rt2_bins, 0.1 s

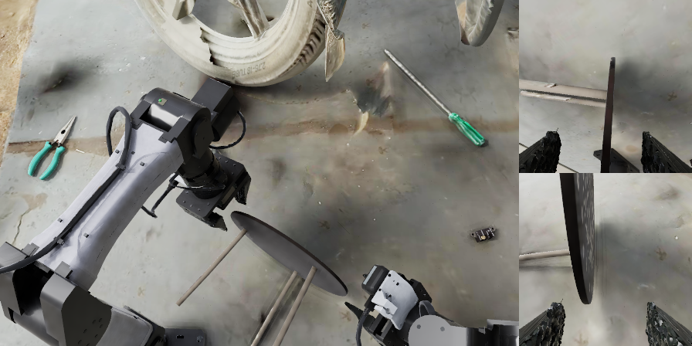R 91 -95 126, 48 66 -57, 82 -58 2, 53. L 212 119 169, -22 -23 -95, 84 -54 -7, 53. Camera -2 6 854, 38 9 -92, 3 -100 -8

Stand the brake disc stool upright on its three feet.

0 129 131 126 128 128 128 114 127 127 124 128 128 128 113
